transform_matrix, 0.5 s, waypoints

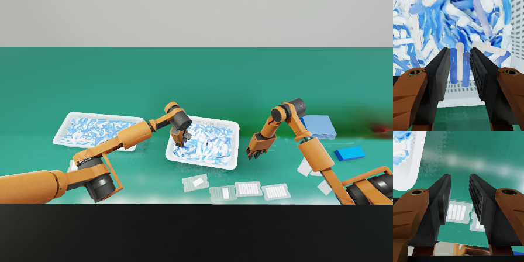R 430 -263 134, 0 0 -100, 19 -98 0, 21. L 522 71 100, 11 -6 -99, -93 34 -13, 23. Base. Camera 60 0 944, 53 0 -85, 0 -100 0
right matrix: 0.982 0.191 -0.001 0.430 0.191 -0.982 0.001 -0.263 -0.001 -0.002 -1.000 0.134; gripper: 0.021
left matrix: -0.349 -0.930 0.112 0.522 -0.937 0.344 -0.064 0.071 0.021 -0.127 -0.992 0.100; gripper: 0.023
base: 0.000 0.000 0.000

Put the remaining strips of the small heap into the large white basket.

right matrix: 0.983 0.186 -0.001 0.431 0.186 -0.982 -0.011 -0.263 -0.003 0.011 -1.000 0.134; gripper: 0.022
left matrix: -0.351 -0.929 0.120 0.522 -0.936 0.346 -0.064 0.070 0.018 -0.135 -0.991 0.090; gripper: 0.021
